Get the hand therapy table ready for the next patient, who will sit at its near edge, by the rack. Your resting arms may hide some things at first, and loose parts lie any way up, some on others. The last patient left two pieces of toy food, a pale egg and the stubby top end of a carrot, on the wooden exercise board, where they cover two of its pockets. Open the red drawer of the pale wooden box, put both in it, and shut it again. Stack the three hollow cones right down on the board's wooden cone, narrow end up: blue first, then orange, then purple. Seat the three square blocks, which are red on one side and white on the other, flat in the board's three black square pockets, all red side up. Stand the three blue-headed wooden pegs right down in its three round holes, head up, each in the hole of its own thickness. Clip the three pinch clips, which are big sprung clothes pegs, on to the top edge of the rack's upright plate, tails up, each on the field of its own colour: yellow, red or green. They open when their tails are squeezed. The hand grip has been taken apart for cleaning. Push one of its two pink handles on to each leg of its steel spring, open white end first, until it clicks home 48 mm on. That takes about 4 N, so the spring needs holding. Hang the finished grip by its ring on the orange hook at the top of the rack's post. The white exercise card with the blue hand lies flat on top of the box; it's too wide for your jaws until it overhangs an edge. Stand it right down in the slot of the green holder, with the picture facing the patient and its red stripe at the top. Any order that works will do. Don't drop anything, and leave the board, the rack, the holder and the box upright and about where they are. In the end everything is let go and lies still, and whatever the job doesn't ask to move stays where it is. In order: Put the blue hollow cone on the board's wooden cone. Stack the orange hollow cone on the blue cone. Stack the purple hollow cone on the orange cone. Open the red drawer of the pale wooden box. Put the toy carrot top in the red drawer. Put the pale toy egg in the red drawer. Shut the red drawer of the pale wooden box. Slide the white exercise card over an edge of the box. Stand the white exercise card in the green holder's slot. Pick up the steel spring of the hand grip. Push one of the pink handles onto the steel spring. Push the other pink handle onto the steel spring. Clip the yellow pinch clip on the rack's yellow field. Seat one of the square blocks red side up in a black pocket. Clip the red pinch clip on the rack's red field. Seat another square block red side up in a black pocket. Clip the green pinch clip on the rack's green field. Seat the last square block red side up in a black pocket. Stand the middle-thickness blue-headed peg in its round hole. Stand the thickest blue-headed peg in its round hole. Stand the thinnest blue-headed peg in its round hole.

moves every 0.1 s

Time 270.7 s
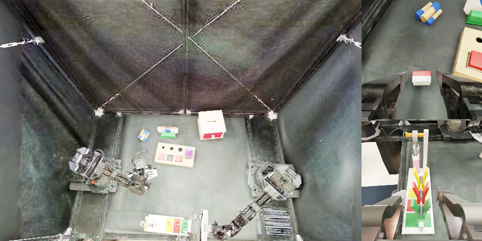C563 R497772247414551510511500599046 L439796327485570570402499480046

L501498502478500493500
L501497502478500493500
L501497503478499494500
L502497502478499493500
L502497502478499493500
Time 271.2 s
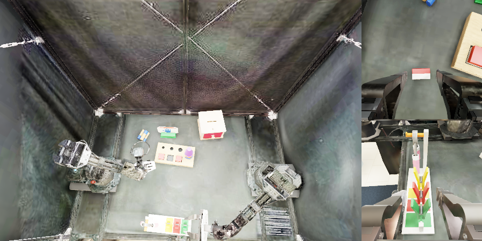C563 R497772247414551510511500599046 L439795328492590542402500481046

L501498502478499493500
L502497502477499493500
L503497502478499493500
L504497503478498493500
L503497502478498493500
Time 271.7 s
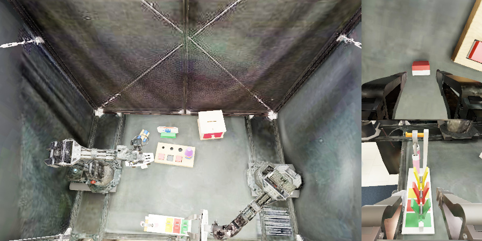C563 R497772247414551510511500599046 L438794328499600509402500482046

L504497502478498493500
L505496502478498492500
L505497502478497493500
L505498502478497493500
L506497502478498493500
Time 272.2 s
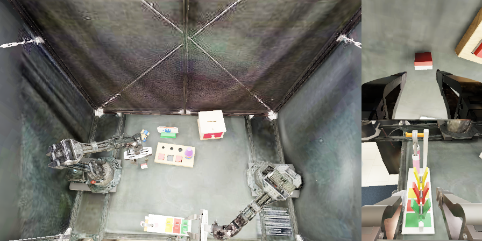C563 R497772247414551510511500599046 L437794328506596474402501481046

L508497503479498493500
L508497503479498493500
L507502504486498495500
L505505504494498497500
L505506504
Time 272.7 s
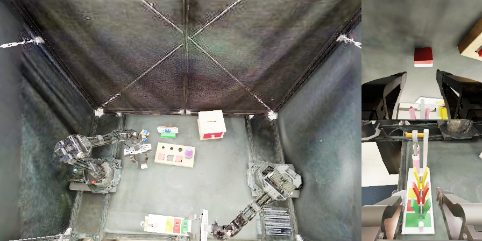C563 R497772247414551510511500599046 L438795328511588453402502480046

L503507503
L502507502
L501508502
L500509501
L500506501
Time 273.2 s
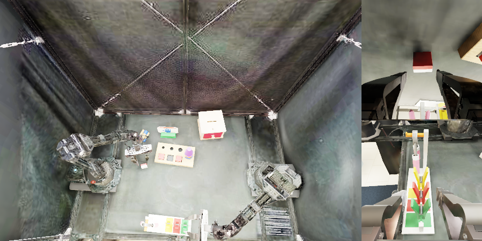C563 R497772247414551510511500599046 L438798328512588454402503480046

L500504502
L501502502
L501501502
L501501502
L501501502
L501501502
hold
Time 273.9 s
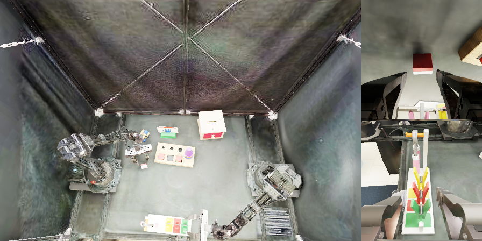C563 R497772247414551510511500599046 L438798328512588454402503479046

hold
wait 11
L500503500
L500506500
L500505500
L499506498499500501500
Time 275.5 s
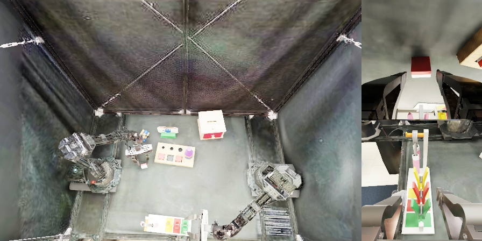C563 R497772247414551510511500599046 L438800329513588454402504479046

L498507498
L498506499
L498507498499499501500
L498508498
L497506497
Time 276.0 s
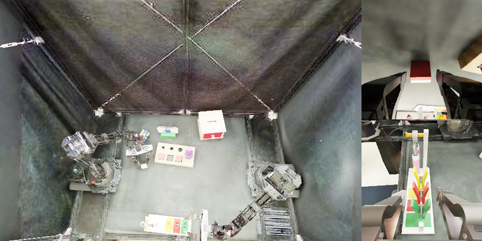C563 R497772247414551510511500599046 L439803329513588454402503478046

L497507498499500502500
L497508498
L497507498
L498506498
L498507497498500501500
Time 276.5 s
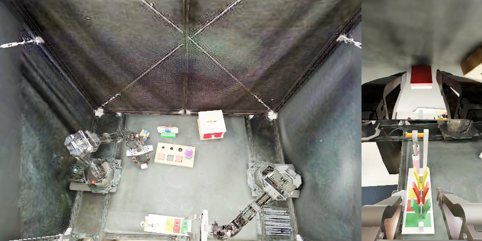C563 R497772247414551510511500599046 L438805329512588453402501479046

L498506497
L497504498
L498501498
L498500498
L498500498
hold
L498501498
L499500499
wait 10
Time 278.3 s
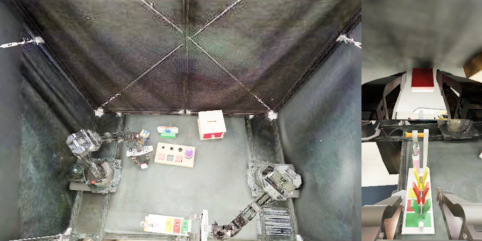C563 R497772247414551509511500599046 L438806328511587452402500478046

L500500499500500500460
L500500500500500500460
L500500500500500500467
L500500500500500500467
L500500500500500500467
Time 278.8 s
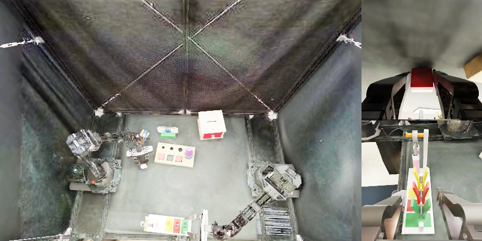C563 R497772247414551509511500599046 L438806328511587452402500478034

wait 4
L500495500
L500490500
L501483501
L502479502
L505479505509502499490
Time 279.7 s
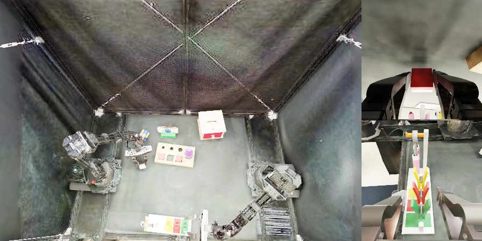C563 R497772247414551509511500599046 L436802327510587451403498478034

L508480507517503499490
L513482507522505499490
L517483507523506498490
L521485508523506498490
L525485510523506498490
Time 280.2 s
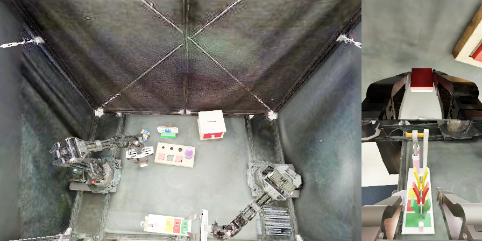C563 R497772247414551509511500599046 L440796329506597479401502483034

L528485511523506498490
L531485512523506498490
L534486512522507498490
L536486512522507499490
L537488511523507499490
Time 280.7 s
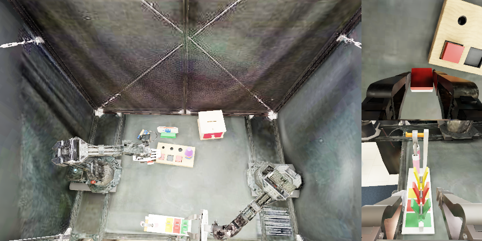C563 R497772247414551509511500599046 L451792333505599511401506491034

L537489511523507499490
L537489510522507499490
L538489510522506499490
L537489511522506499490
L537490510523507499490
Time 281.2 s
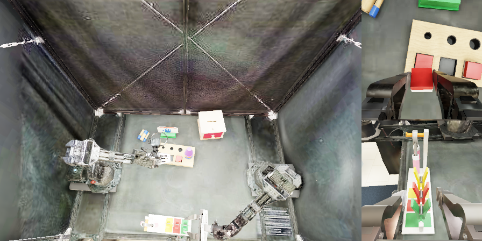C563 R497772247414551509511500599046 L464790337506591541400506500034

L535491509523507499490
L534491508523506499490
L531492507522506499490
L529493506522506499490
L525497505522506500490
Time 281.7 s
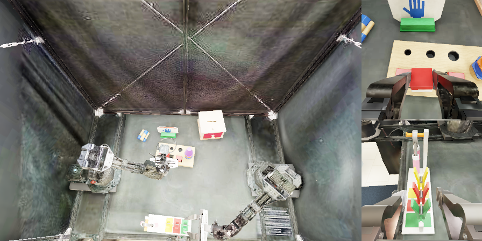C563 R497772247414551509511500599046 L474790340508573568400503509034

L523497503522506499490
L517500502522506499490
L513502501522506499490
L509504499515505499490
L505505499508504499490
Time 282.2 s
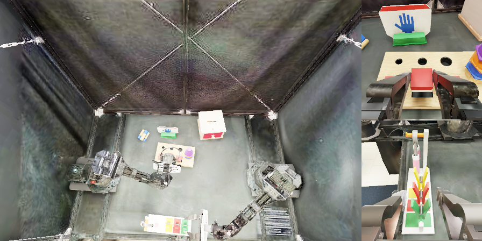C563 R497772247414551509511500599046 L478793341512553584401499515034

L503505500503502499490
L501505500
L501504499
L501504499
L501504498
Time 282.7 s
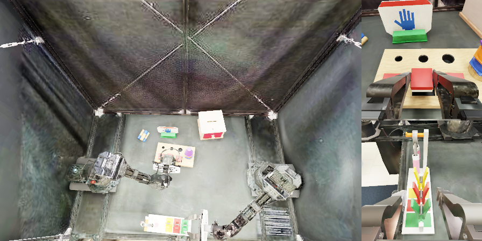C563 R497772247414551509511500599046 L477797341512552585401499515034

L502502498
L503500498
L503498499
L503497498
L503497499
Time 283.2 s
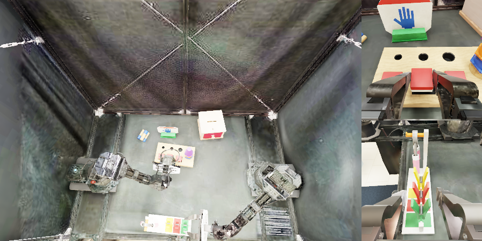C563 R497772247414551509511500599046 L477797341513551585401499516034

L502497499
L501498500
hold
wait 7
L500502501
L501504502
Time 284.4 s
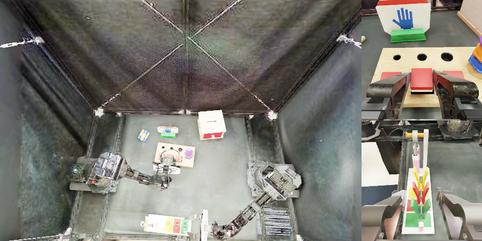C563 R497772247414551509511500599046 L478797341514551585401500517034

L501506502
L500506502
L499505501
L499505501
L499505501
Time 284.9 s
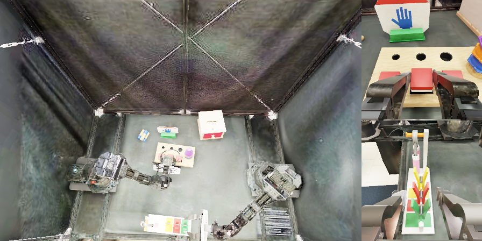C563 R497772247414551509511500599046 L478798341515551585401500517034

L499504502
L499503501
L499502501
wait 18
L500500501
L500500501
L500503502
L500506501
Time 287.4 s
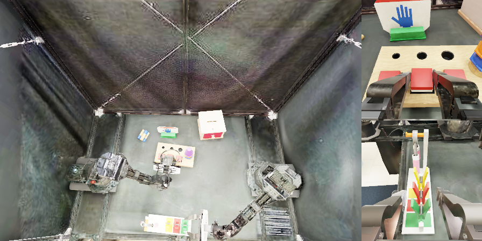C563 R497772247414551509511500599046 L478799341514551585401500516034

L500507501501500501490
L500500500500500500490
L500500500
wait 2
L500494500
L500487500
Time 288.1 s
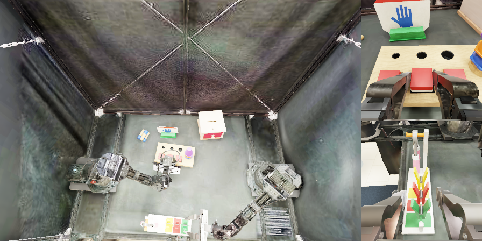C563 R497772247414551509511500599046 L478799341514550585401499517034

L500487501
L501490501
L501494500
L501494500
L501494500
L501494500
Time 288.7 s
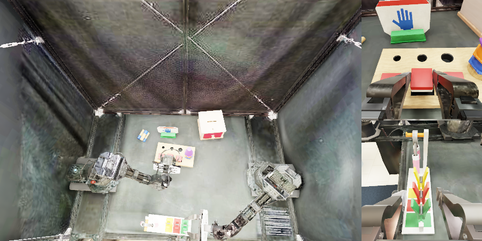C563 R497772247414551509511500599046 L478797341514551585401500517034

L501496500
L500497500
hold
hold
hold
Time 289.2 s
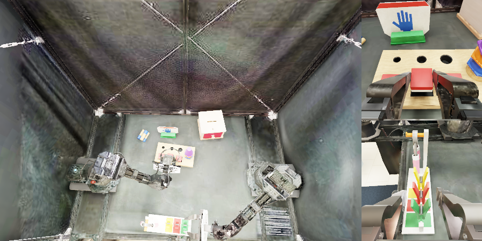C563 R497772247414551509511500599046 L478796341514551585401500517034

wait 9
L500504500
L500507500501500501490
L499509500
L499512500
L499511500
L499509500
L500507500
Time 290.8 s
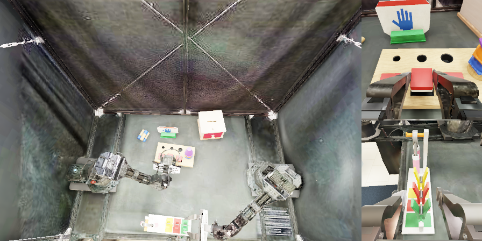C563 R497772247414551509511500599046 L478797341514550585401500517034

L500507500
L499507500
L499507500
L500505500
L500503500
hold
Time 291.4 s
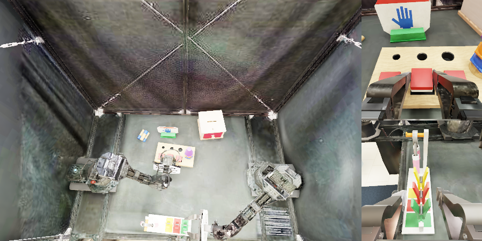C563 R497772247414551509511500599046 L478799342514550585401499517034

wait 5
L500502499
L500502498
L500504499
L500506499
L500507499
L500508500
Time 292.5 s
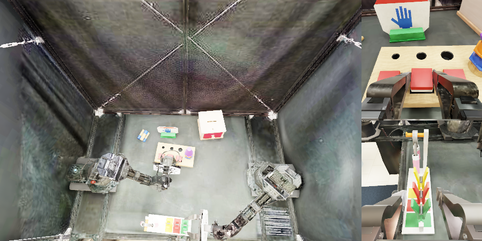C563 R497772247414551509511500599046 L478799341515549586402499517034

L498508501
L499505501
L499504501
L498504501
L498504502
L499503502
L498504502
L498504502
L498504501499499501514
L498504502499499501514
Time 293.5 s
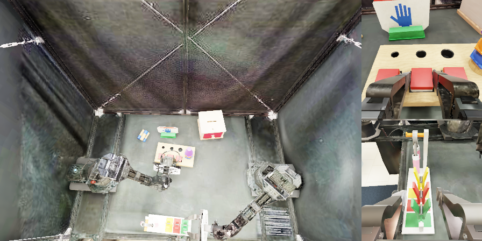C563 R497772247414551509511500599046 L478801341515550586402499517040

L498504501499499501512
hold
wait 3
L500494500
L500488500
L500480501
